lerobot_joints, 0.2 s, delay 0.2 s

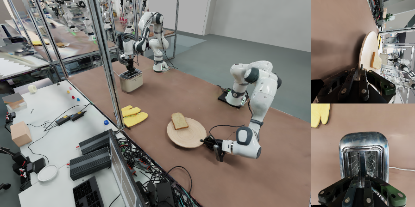R joints 25 6 -14 -127 2 133 4, 532 -419 177, -1 0 -100, 11 -99 0, 11. L joints 36 60 -19 -79 -45 106 44, 660 573 37, 8 -89 -45, 5 -45 89, 7. Camera 1385 832 925, -55 -56 -61, -71 70 0
{"right_j1.pos": 24.6, "right_j2.pos": 6.1, "right_j3.pos": -14.2, "right_j4.pos": -126.7, "right_j5.pos": 2.4, "right_j6.pos": 133.3, "right_j7.pos": 4.4, "right_grip.pos": 13, "left_j1.pos": 35.8, "left_j2.pos": 59.8, "left_j3.pos": -18.7, "left_j4.pos": -78.9, "left_j5.pos": -45.3, "left_j6.pos": 106.3, "left_j7.pos": 44.4, "left_grip.pos": 9}

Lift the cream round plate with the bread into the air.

{"right_j1.pos": 24.7, "right_j2.pos": 7.2, "right_j3.pos": -14.1, "right_j4.pos": -126.7, "right_j5.pos": 2.4, "right_j6.pos": 134.7, "right_j7.pos": 4.6, "right_grip.pos": 45, "left_j1.pos": 36.1, "left_j2.pos": 58.2, "left_j3.pos": -18.9, "left_j4.pos": -81.5, "left_j5.pos": -46.3, "left_j6.pos": 108.0, "left_j7.pos": 45.5, "left_grip.pos": 0}
